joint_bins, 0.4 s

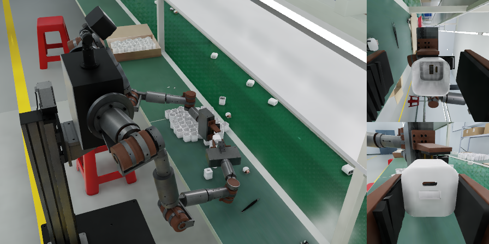R joints -81 90 96 -68 96 71 -103, 489 -50 145, 22 98 0, 98 -22 -1, 34. L joints -111 -95 102 -64 -94 59 6, 512 10 142, 11 -99 0, 0 0 100, 49. Camera -241 -1458 1342, 30 77 -56, 93 -37 0

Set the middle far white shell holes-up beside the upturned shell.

122 117 124 102 111 125 154 103 105 139 139 146 137 149 145 172
